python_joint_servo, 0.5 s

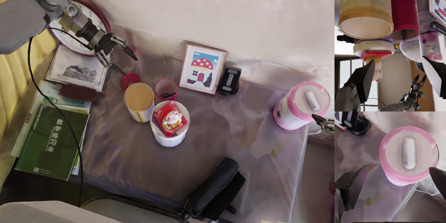R joints 0 8 -48 79 56 -22 -42, 528 -459 276, 48 35 -80, 60 -80 1, 80. L joints -10 -50 70 -46 121 27 -82, 508 155 240, -23 -84 -50, 96 -26 0, 59. Camera 159 -82 1090, 27 9 -96, 30 -95 0
right.servo_j([-0.006, 0.133, -0.844, 1.386, 0.972, -0.392, -0.734])
right.gripper.move(0.080)
left.servo_j([-0.169, -0.881, 1.221, -0.803, 2.112, 0.473, -1.426])
left.gripper.move(0.059)

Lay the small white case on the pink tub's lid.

finish()
